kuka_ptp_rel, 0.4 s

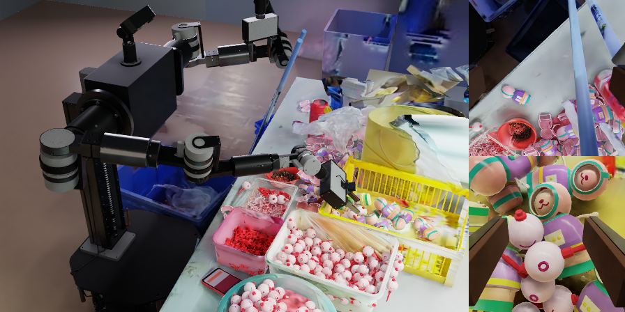R joints -8 107 16 -17 60 46 31, 815 -13 114, 64 26 -72, 20 -96 -17, 44. L joints -5 63 -68 -110 -138 150 108, 306 495 360, 2 1 -100, 66 75 2, 74. Camera 921 -1469 1271, -29 77 -56, 94 35 0

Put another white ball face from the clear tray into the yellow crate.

R: PTP_REL {A1 5.40, A2 -4.93, A3 -4.44, A4 -14.58, A5 6.62, A6 10.39, A7 -2.78}
R: GRIP(43.7)
